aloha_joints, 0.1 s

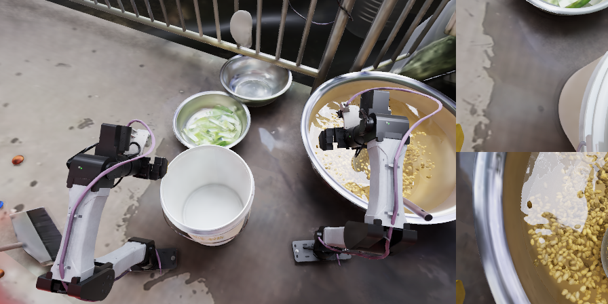R joints -12 77 97 -83 -5 -12, 276 -354 229, 45 0 -89, 2 -100 1, 94. L joints -13 65 88 -81 1 1, 230 256 238, 51 -14 -85, -24 -97 1, 94. Camera -146 8 896, 52 0 -85, -5 -100 -3
[-0.221, 1.134, 1.544, -1.420, 0.022, 0.016, 1.00, -0.210, 1.351, 1.685, -1.446, -0.092, -0.209, 1.00]

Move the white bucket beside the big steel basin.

[-0.336, 1.067, 1.500, -1.385, -0.034, -0.088, 1.00, -0.210, 1.351, 1.685, -1.446, -0.092, -0.209, 1.00]
